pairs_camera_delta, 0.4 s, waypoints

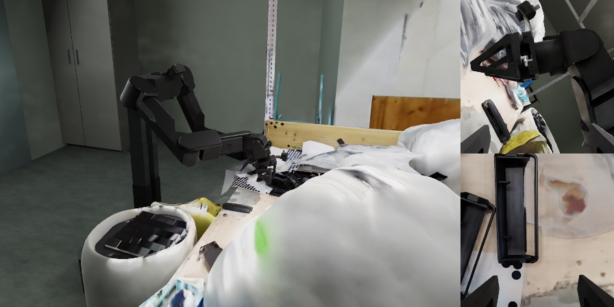R 172 110 1769, 31 93 22, -36 33 -87, 57. L 122 5 1929, 13 10 -99, -46 -88 -15, 72. Camera 795, 0 -94 -34

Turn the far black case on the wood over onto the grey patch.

R: position x=+23 y=+11 z=+19 rotation rx=-0.4 ry=+0.6 rz=+0.0 grip=+1 | L: position x=+0 y=+0 z=+0 grip=+1
